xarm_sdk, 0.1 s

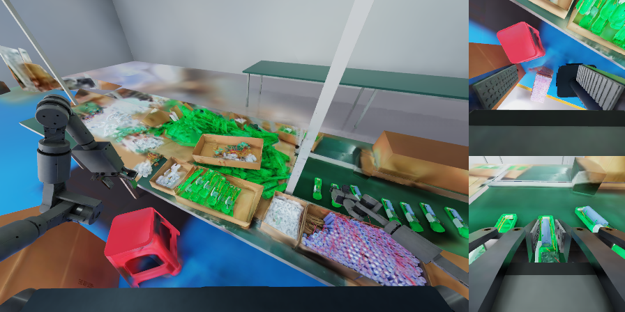R 600 -581 43, 76 -39 -53, -45 -89 1, 24. L 431 417 295, 2 -2 -100, -3 -100 2, 81. Base. Camera 56 0 774, 75 0 -66, -1 -100 -1
right.set_servo_cartesian([600.2, -581.0, 42.7, 179.2, -58.3, -26.0])
right.set_gripper_position(254)
left.set_servo_cartesian([431.1, 417.2, 294.9, 179.1, -1.1, -1.5])
left.set_gripper_position(850)
base.move(0.0, 0.0, 0.0)

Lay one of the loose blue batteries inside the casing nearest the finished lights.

right.set_servo_cartesian([600.0, -581.4, 42.1, 179.2, -58.3, -26.0])
right.set_gripper_position(289)
left.set_servo_cartesian([431.0, 417.2, 294.9, 179.1, -1.1, -1.4])
